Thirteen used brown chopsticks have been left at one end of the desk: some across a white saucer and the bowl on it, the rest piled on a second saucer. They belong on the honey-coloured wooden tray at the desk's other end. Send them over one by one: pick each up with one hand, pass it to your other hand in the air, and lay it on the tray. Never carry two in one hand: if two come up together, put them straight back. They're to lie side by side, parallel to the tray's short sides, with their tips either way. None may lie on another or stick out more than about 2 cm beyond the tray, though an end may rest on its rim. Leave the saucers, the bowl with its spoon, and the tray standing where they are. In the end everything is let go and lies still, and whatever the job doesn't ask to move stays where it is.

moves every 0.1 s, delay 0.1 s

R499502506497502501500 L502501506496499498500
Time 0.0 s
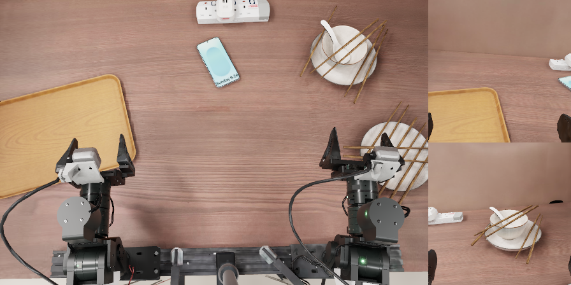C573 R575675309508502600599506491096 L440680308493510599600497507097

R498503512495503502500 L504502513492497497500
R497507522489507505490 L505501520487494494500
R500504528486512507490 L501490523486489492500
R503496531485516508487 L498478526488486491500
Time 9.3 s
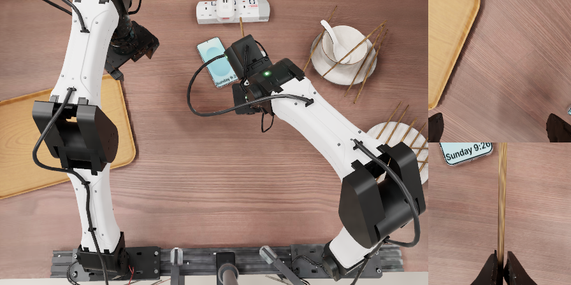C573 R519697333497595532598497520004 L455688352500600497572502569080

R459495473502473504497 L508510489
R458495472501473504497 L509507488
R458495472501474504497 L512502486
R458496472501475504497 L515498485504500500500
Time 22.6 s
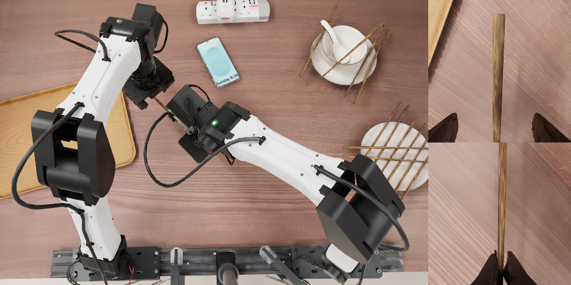C573 R490701313476594523571501570004 L464700339500600498572501570058

L500504499
L500504499
L501504499
L501504499
L501503500
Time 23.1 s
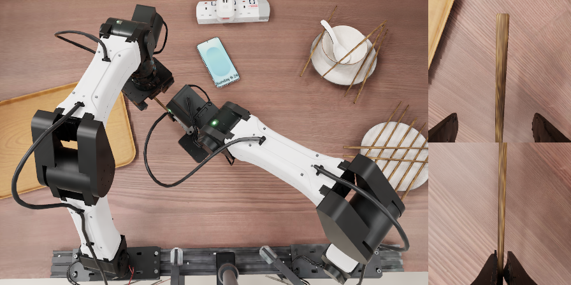C573 R490701313476594523571501570004 L464700339500600498571502570058

L501503500
L501503500
L501503500
L501503500
L501503500
L501503500
L501503500
L501503500
L501503500500500500460
L501503500500500500460
L501502499499500500463
L500502498499500500481
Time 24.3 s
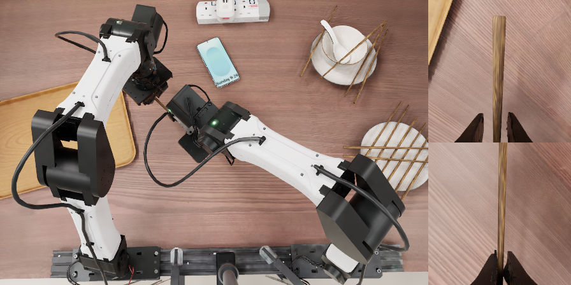C573 R490701313476594523571501570004 L464701339500600498571501570005

L500502498
L500502498
L500502498
R501501500500500500521 L500502498
R501500500500500500521 L500502498
R503494499500500500514 L495502503
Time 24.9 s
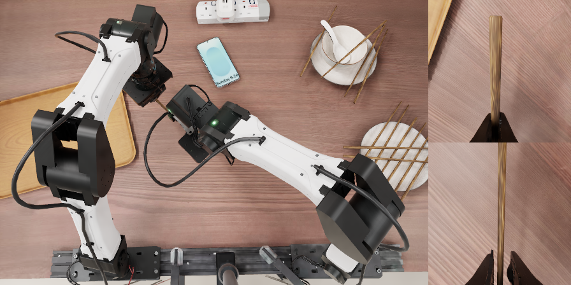C573 R490701313476594523571500570023 L464701339500600498571501570005

R506489498 L490501508
R515484504501503501500 L479501515
R523479510502506502500 L472498523501502500496
R530478516503510503500 L466495520502505500496
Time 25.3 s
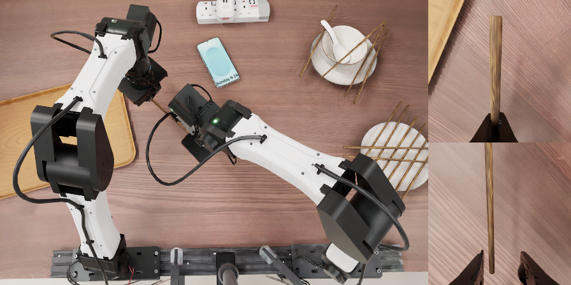C573 R494701314479595522573501568023 L459703342501600497568502573005

R535480519503514502500 L460496513502509501496
R538486519502518502500 L457497504502511502496
R538492516501519501500 L457498500502512502496
R539495514501521501500 L458499494501513502496
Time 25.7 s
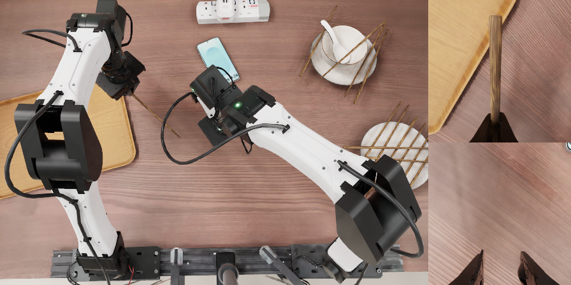C573 R505697322482594527584500554023 L446704344502600496571501570005

R541496512500522500500 L458499492501513502496
R541498511500523500500 L458496492502514502496
R540498511500524500500 L458493493503514502496
R539498511500524500500 L458491492504514502496
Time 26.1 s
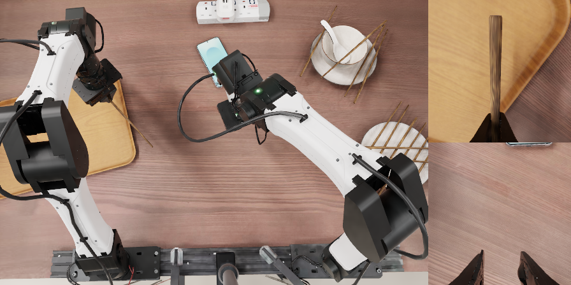C573 R518696330491595531596500529023 L430708340503600493577502564005

R538497510500524500500 L458490493505514502496
R536497511501525500500 L458489492505515502496
R535496513501525501500 L458488493505515503496
R534495515501525501505 L458488493504515503496
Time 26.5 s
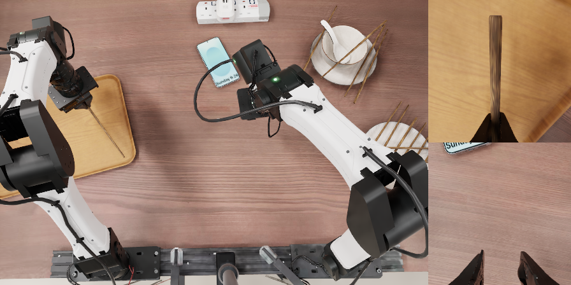C573 R530696334500595532600499504024 L416709337504600494582500557005

R533495517502525501505 L458489493504515503496
R531496519502525500500 L457489494504515503496
R532498518501524500500 L456491495504515503496
R533498518501525500500 L456492497504515503496
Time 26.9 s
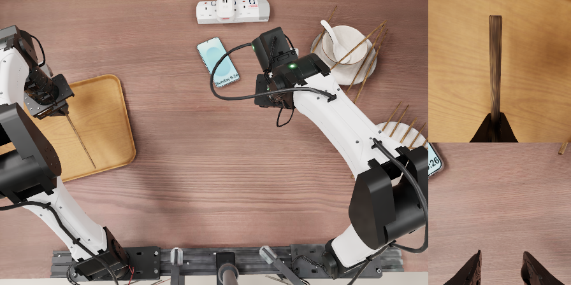C573 R540695341508595531597499478027 L403709332504600495587499550005

R534497518501525500500 L455493499504515503496
R534496519501525500500 L454496500503515503496
R535496520501525500500 L455498499502514503496
R535494520502524499500 L455498498502514502496
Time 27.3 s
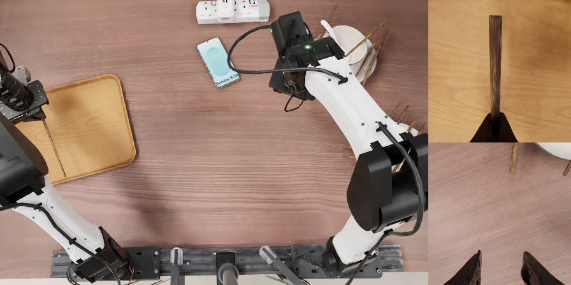C573 R550695346515595528590499456027 L391710331504600497590498543005

R536493519502523499500 L455497498502514503496
R536492519502522499500 L455498496501513502496
R536493519502521499500 L457499496501512502496
R524496513501515499500 L469498499501510502496
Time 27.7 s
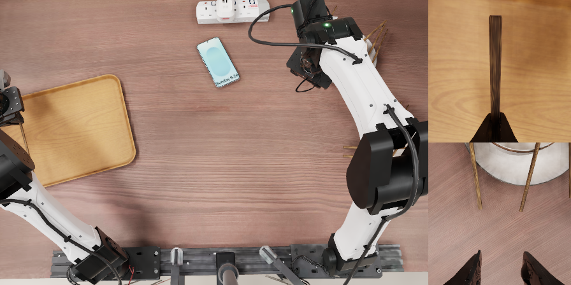C573 R562692353522594524577499436027 L377711328503600498593497536005

R520501511501511500500 L475503500501509502496
R518504510501509500500 L479506501501509502496
R520506510500509500500 L479509501501508502496
R516505506500507499500 L482506501501506502496
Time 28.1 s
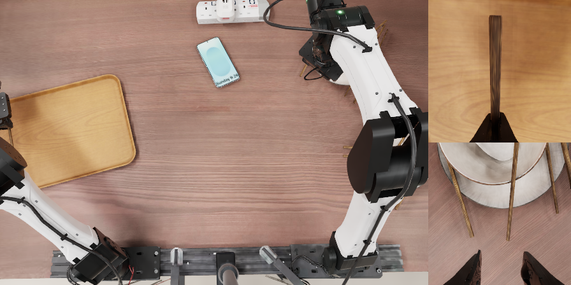C573 R569694357524594522568500426027 L371715326505600497595496531005

R509507504500504499500 L485504504502505503496
R505508502 L489503507502504504496
R504509501 L491504507502504503496
R505511501 L494507504501503502496
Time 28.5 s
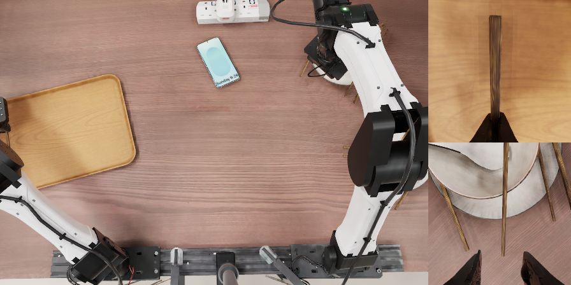C573 R570695358525594521566499425027 L368717326503600498596497529005

R505512500 L495509503500503501496
R505515498 L496510501
R505518496 L497511499
R505517495497499499500 L497509499
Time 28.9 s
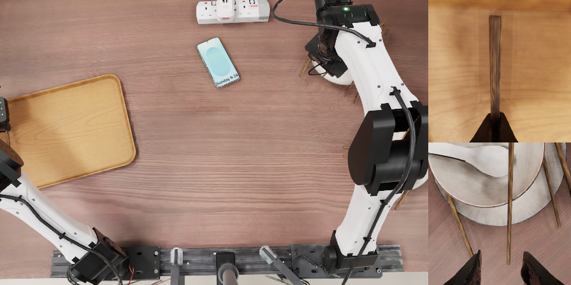C573 R571696360525594524566502425027 L367719327502600499596498529005

R504516493496499499500 L499507498
R503514493496499499500 L499505499
R502513493497499499500 L500505499
R502512493497499499500 L499504499
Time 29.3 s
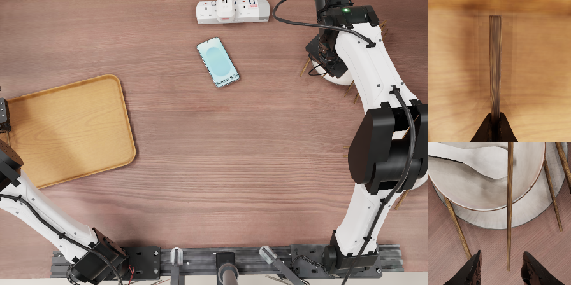C573 R572697360525594523565501424027 L367720327503600499596498529005

R502511493497499499500 L499504499
R502511493497499499500 L499504499
R502511493497499499500 L499504499
R502511493497499499500 L499504499
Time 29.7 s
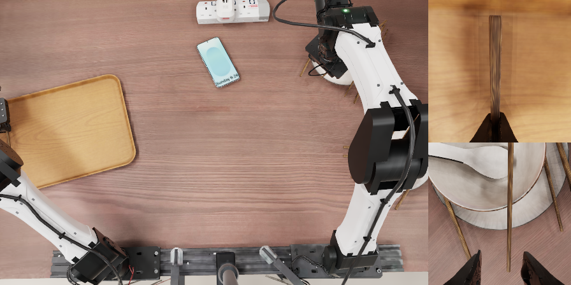C573 R572697360525594523565501424027 L367720327503600499596498528005

R502511493497499499500 L499503499
R502511493497499499500
R502507494497499499500
R502503497
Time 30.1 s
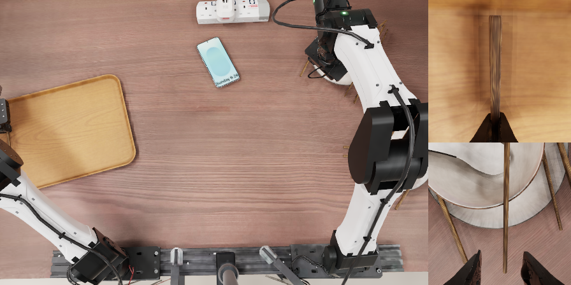C573 R572699359525594522565500424027 L367721327503600499596498527005

R501501498
R501501498
R501501498
R501501498
R501501498
hold
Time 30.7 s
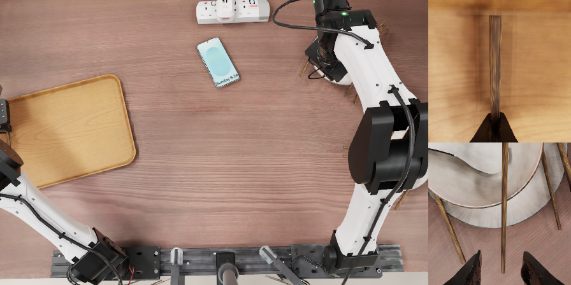C573 R572699359525594521566499425027 L367721327503600499596498527005

hold
hold
hold
R501504500 L499501500500500501514
R502509501 L500501500500500501510
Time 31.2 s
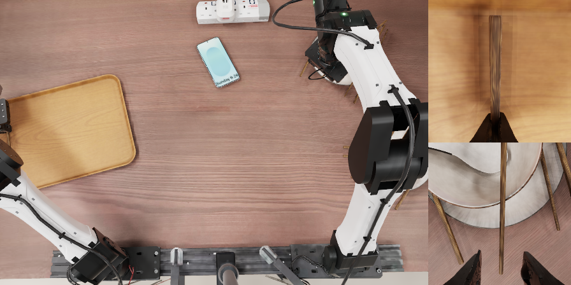C573 R572700358526594521566498425027 L367721327502600499596498527011

R502512502 L500501499499500501506
R502512502 L502501498
R501512502 L502501498
R500509501 L502501498
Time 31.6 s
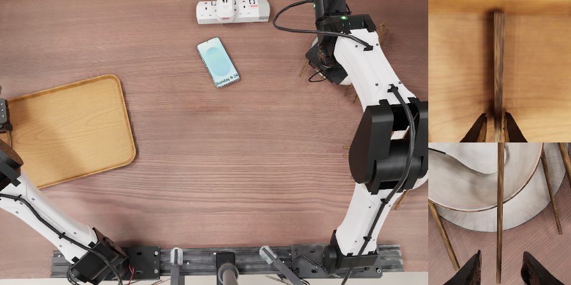C573 R573703359526594521566499425027 L366721327502600499596499527014

R500509502 L502501498
R500509503 L502501498
R500510503 L502501499
R500509501 L502501499
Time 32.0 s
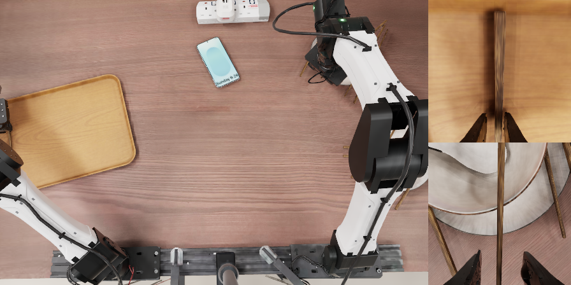C573 R573705359526594521566499425027 L366721327501600499596499527014

R500508501 L502501499
R500505502 L502501499
R499504502 L502501499
R499504502 L502501499
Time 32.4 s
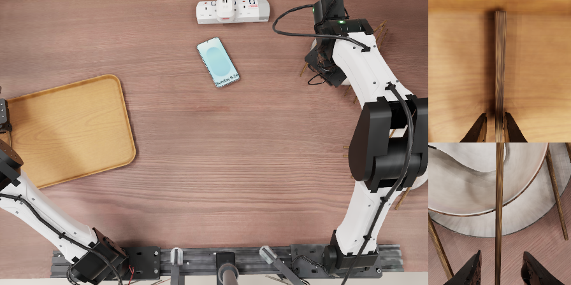C573 R573706359526594521566498425027 L366721327501600499596499527014

R499503502 L502501499
R499503502 L502501499
R499503502 L502501499
R499503502 L503501499
R499503502 L502501499
R499503502 L502501499
R499501501 L502501499
L502501499
L502501499
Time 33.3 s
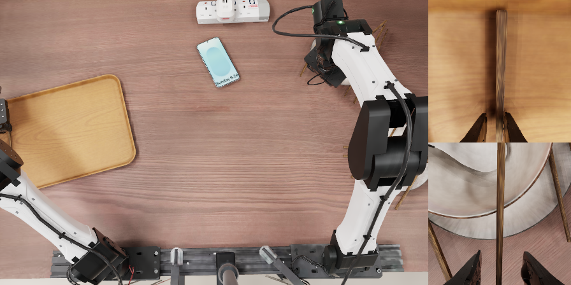C573 R573707359526594520566498425027 L366721327501600499596499527014

L501501498
R499500501501499500472 L501501498
R499500501501499500472 L502501498
R499499499500499500491 L502501499
L502501499
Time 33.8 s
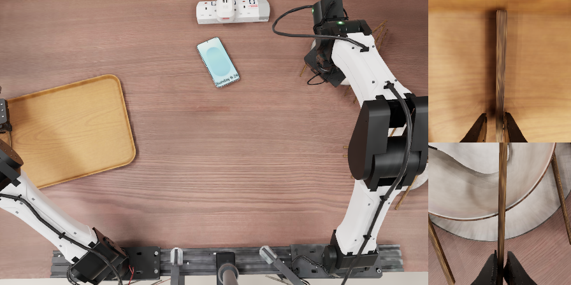C573 R573707360526594521566499425004 L366721327501600499596499527014

L502501499
L501501498
R496479503503499501497 L497483502502499501500
R493458508506498501497 L494464507504499503500
R487447507507495501497 L500454510505499504500
R481439508509491501497 L503445518508498506500
R472443501510487501497 L513446521509496506505
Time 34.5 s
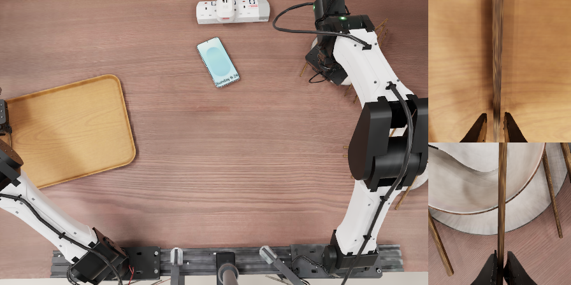C573 R573702358526594520568496427004 L368719324504600493596498527014

R461448496509483502497 L523443526511496507505
R455456489507480502497 L530445528512494507507
R455466482504479501497 L536452522510493505505
R456475478502477501497 L538461519508491503507
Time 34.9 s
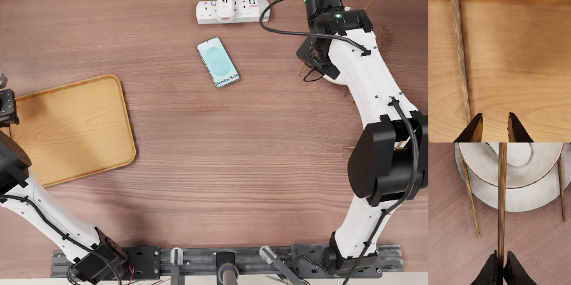C573 R562690356522593530580501440004 L378710329500600496596501529022

R457478477502476501497 L538465517508491502505
R457482476502475501497 L539466517508490502507
R456483477502475501497 L540465517508490503506
R455488478502474501497 L540465517509489503508
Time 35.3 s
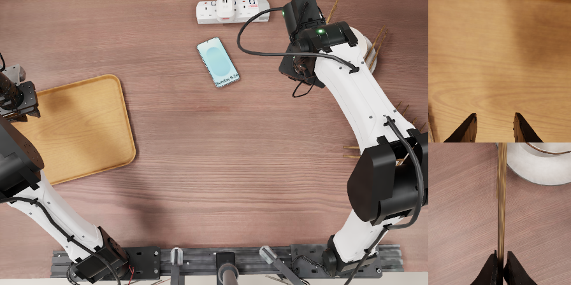C573 R550689348516593532592498460004 L391708332501600494594502535032

R455493478502474502497 L540467517508489502506
R456497477502473502497 L539467516508488502508
R457498476501473502497 L540468516508488501506
R457497476501472502497 L541468515509488501508
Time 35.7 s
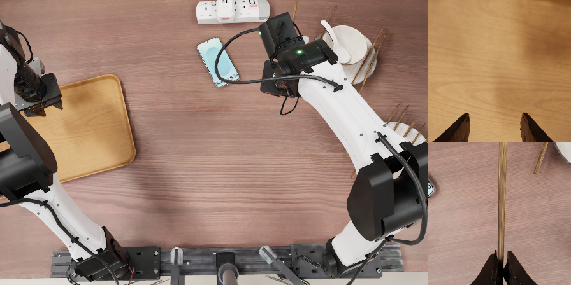C573 R536692341507594534599497489004 L406706335499600493590503542044

R456497476501472503497 L542468515508488501506
R456497476502472503497 L542469514508488500509
R456498475501472503497 L543469514508488500506
R456498475501473503497 L543469513508488500508
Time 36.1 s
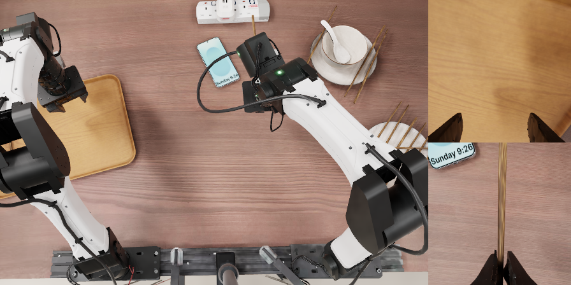C573 R524696333498594533599497516004 L420704338499600493587505549055

R455498475501473503497 L543468513508488499506
R455498474501474504497 L543469513508488499508
R455499474501474504497 L543468515509488499505
R456500474500475504497 L544466518509488499507
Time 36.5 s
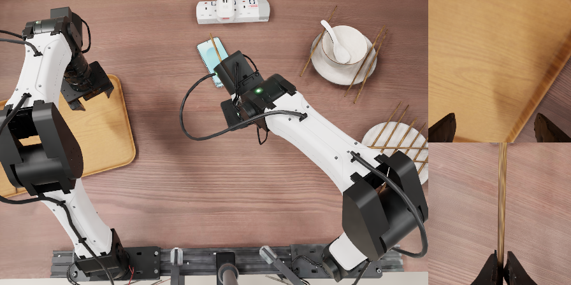C573 R513698327490595531592497538004 L431704338498600490583507555063

R456501473499476503497 L544465520510488498505
R456504473499478503497 L544466522510488498507
R456508473498479503497 L544471520509489497505
R458509474498481502497 L545477518508489497507
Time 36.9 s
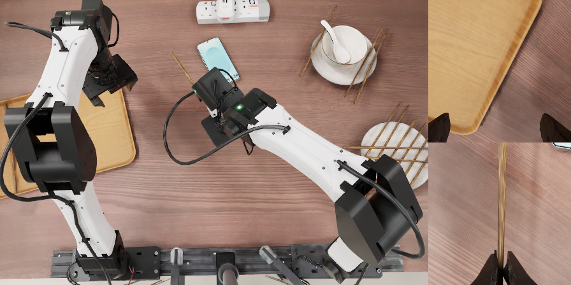C573 R501700320483594529582498558004 L445699341497600493579507561072

R460508475498482502497 L546482515507490496505
R470502483499488502497 L534484512506492496500
R479497491499492503497 L529488507506493496500
R486493497500496504497 L525491505506493496500
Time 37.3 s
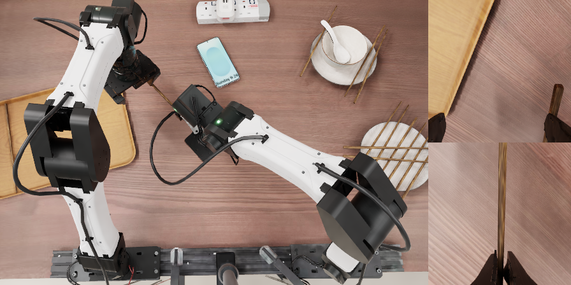C573 R494704314481595524573498568004 L455699342497600493575507566077

R487492499500497504497 L526494501505494496500
R487491499500498504497 L523494500504496496500
R487491499500498504497 L518493499504497496481
R487491499500498504497 L515492500505497495481
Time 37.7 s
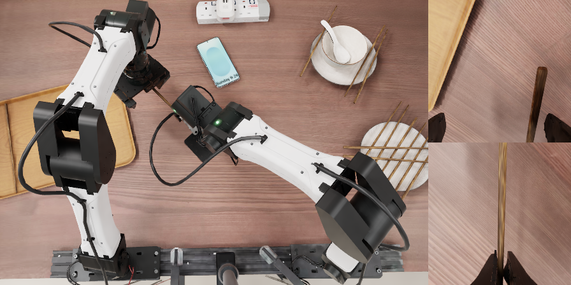C573 R494704314481595524573498568004 L460703340496600492573508568063

R487491499500498504497 L514492499505498495490
R487491499500498504497 L515489500506498495500
R487491500500498504497 L515486501507499495500
R488491500501498504497 L515483502507499495500
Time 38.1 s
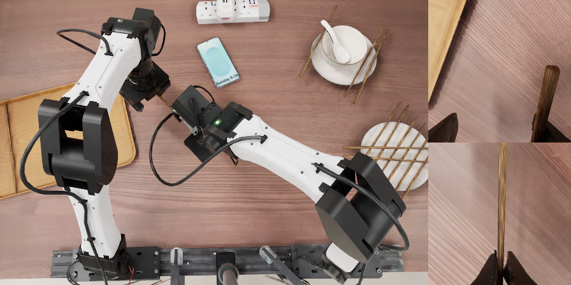C573 R493703314479595523572499569004 L461707338495599490572510568058

R491493500500499503497 L515481502507499495500
R493495499 L513478504508499495500
R493495500 L512477505508499494500
R494495500 L511474507509499494500
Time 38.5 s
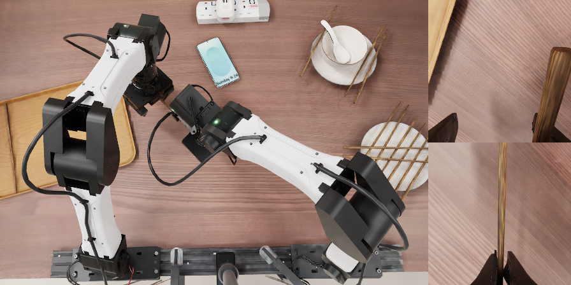C573 R493703314479595523572499569004 L462709337495599489572511568058

R494495500 L510473508509499494500
R494495500 L510474508509499494500
R494495500 L510474508508499494500
R494495500 L510475507508499495500
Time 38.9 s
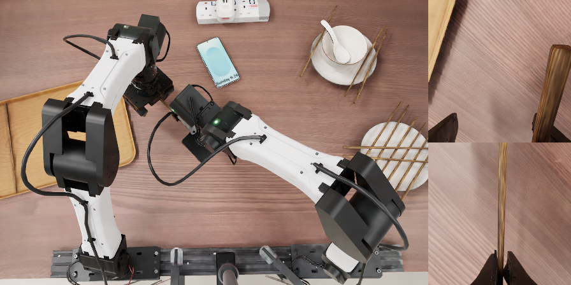C573 R492703314478595523572500569004 L462709337495599490572510568058

R494495500 L510474508508499495500
R496497500 L510474508508499495500
R498499500 L510475508508499494500
L510474508508499494500
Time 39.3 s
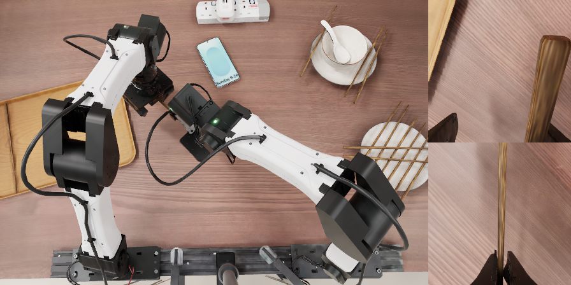C573 R491702314477594523572500570004 L462709337495599490572510568058

L510474507508499495500
L510474508508499495500
L510474508508499494500
L500500500500500500500
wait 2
L502494504
L503492506503500498500
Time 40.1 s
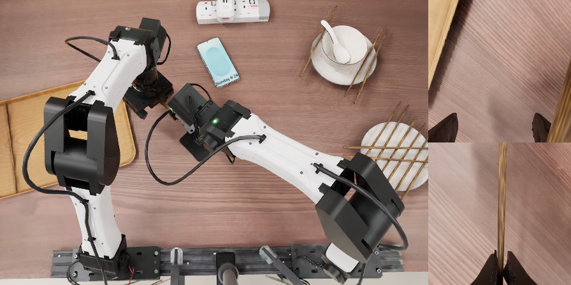C573 R491702314477594523572500570004 L461711336494599488572513568058

L503492506503500498500
L510479513508499494500
L517467520513499491500
L519461522515499489500
L520454523517499489500
L519452522517499490500
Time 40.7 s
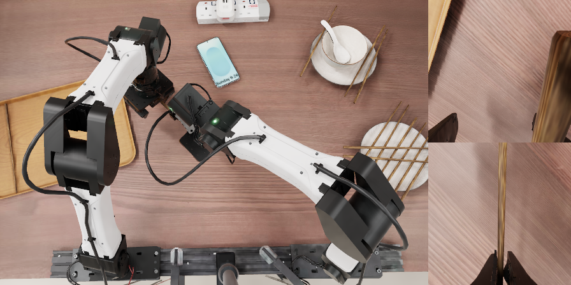C573 R491702314477594523572500570004 L463708337497600492572508569058

L518453522516499490500
L516460519513499491500
L514466516511499492500
L511470512509499494500
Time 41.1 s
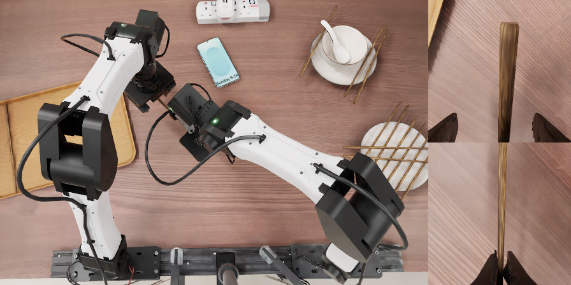C573 R491702314477594523572500570004 L464705339500600495572503569058

L508473510508499496500
L507475509507500497500
L505477508507500497500
L504478507506500498500
L504479507506500498500
L504479507506500498500
L504479507506500498500
L504479507506500498500
L505479507506500498500
L505479507506500498500
L505479507506500498500
L505479507506500498500
L505479507506500498500
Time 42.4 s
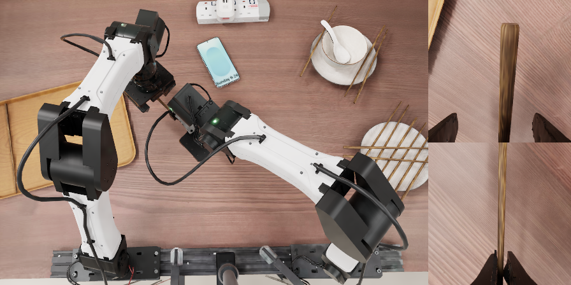C573 R491702314477594523572500570004 L464705339499600495572504569058

L505479508506500497500
L504481508506500498500
L503486505504500498500
L503492503502500498500
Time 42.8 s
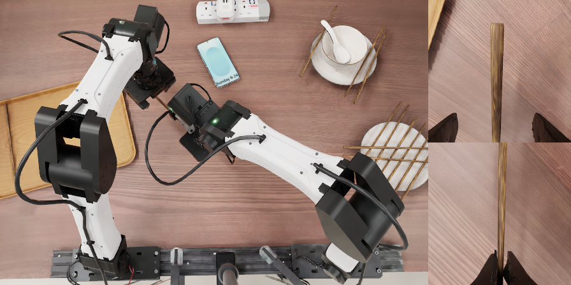C573 R491702314477594523572500570004 L465702340500600499572501569058

L503494502
L503494503
L503494502
L503494502
L503494502
L503494502
L503494502
L503494502
L503494502
L502496502
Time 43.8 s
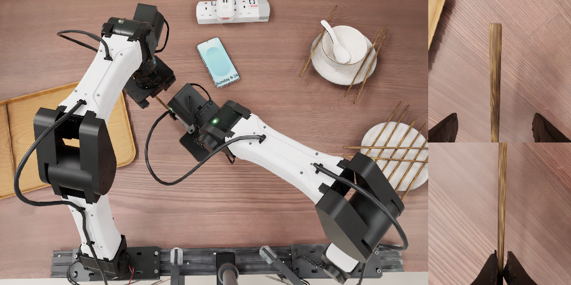C573 R491702314477594523572500570004 L465701341501600500572500569058

L502498501
hold
hold
hold
L501503500
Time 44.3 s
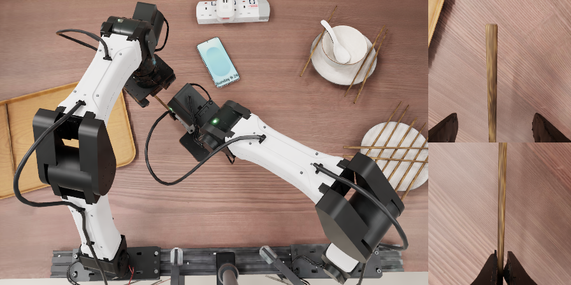C573 R491702314477594523572500570004 L465700341501600500572499569058

L501506500
L500508499
L500509498
L499509497499500500460
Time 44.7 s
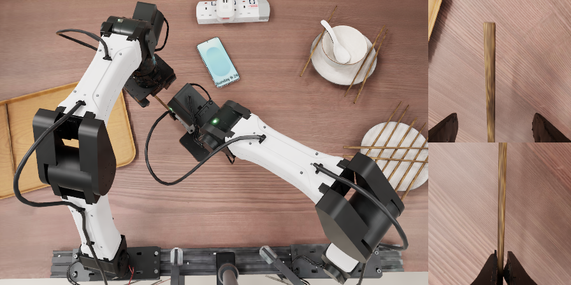C573 R491702314477594523572500570004 L466700341502600501572498569048

L499509496499500501460
L499509495498500501463
L499509494498500501481
R499500498 L499509495498500500496
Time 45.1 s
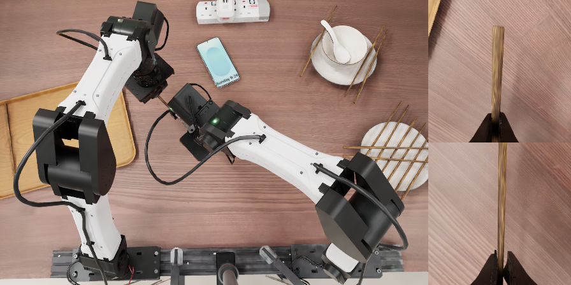C573 R491702314478594524573500568004 L466700342502600501573498569005

R499500498 L499509494
R499500498 L499509494
R499500498499498500521 L499509494
R499499498499498500521 L499509495
